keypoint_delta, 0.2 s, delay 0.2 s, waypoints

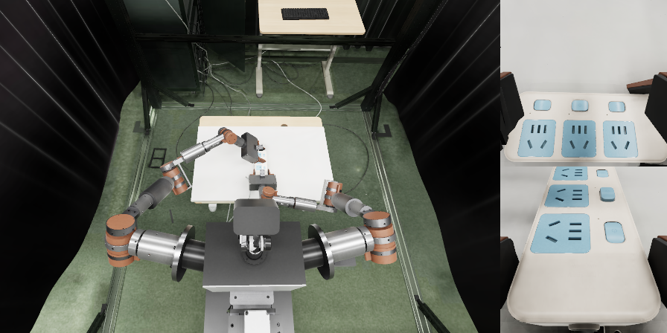R 92 1328 669, -1 51 86, 100 -1 2, 72. L 96 1255 737, 71 70 -1, 2 -4 -100, 72. Camera 1360, 2 88 47, 100 -2 0

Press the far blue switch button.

R499482497500499499499498500 L484469500500501502500499502
